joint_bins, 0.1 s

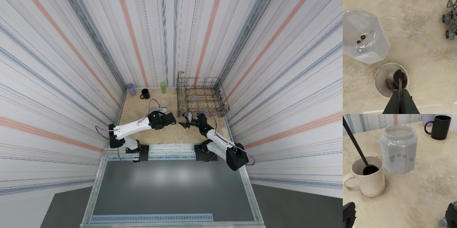R joints 26 53 18 15 -37 -12, 220 -87 178, 42 86 -28, 90 -44 -1, 80. L joints -70 82 83 -75 -37 -57, 193 72 252, 63 2 -77, -10 -99 -10, 3. Camera -167 -2 954, 49 0 -87, -1 -100 -1

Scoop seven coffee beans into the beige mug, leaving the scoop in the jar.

128 128 128 128 128 128 225 131 124 135 125 132 131 0
